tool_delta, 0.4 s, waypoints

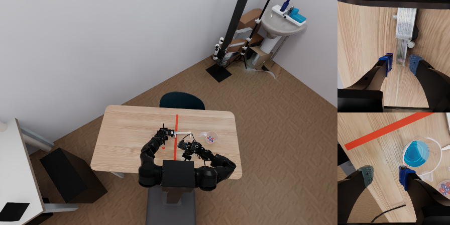R 127 1197 319, -19 98 10, 44 -1 90, 43. L -29 1322 515, 8 90 43, 4 43 -90, 30. Camera 1347, 0 88 47, 100 0 0

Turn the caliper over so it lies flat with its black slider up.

R500500500500500500499 L502499506500500501499
